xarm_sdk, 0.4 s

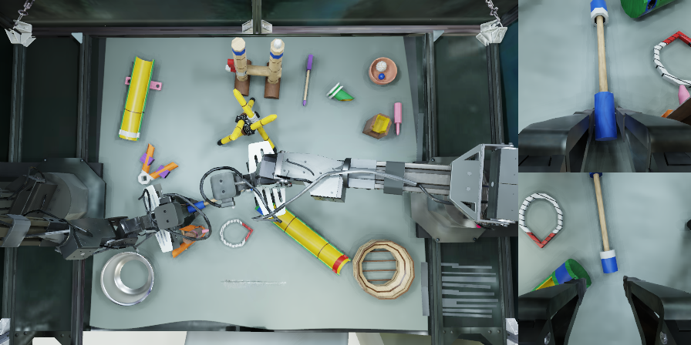R 33 -3 78, -9 23 -97, 98 21 -4, 37. L -18 151 12, 22 -71 -67, -95 -30 0, 17. Camera 3 -2 854, 7 0 -100, 0 -100 0
right.set_servo_cartesian([33.3, -3.3, 77.5, -177.8, -13.8, 101.7])
right.set_gripper_position(521)
left.set_servo_cartesian([-17.8, 151.0, 11.6, 179.7, -48.3, -72.2])
left.set_gripper_position(236)

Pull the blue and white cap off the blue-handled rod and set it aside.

right.set_servo_cartesian([29.7, 8.9, 66.3, -179.9, -14.4, 106.3])
right.set_gripper_position(535)
left.set_servo_cartesian([-17.7, 150.8, 11.6, 179.8, -48.4, -72.3])
left.set_gripper_position(4)
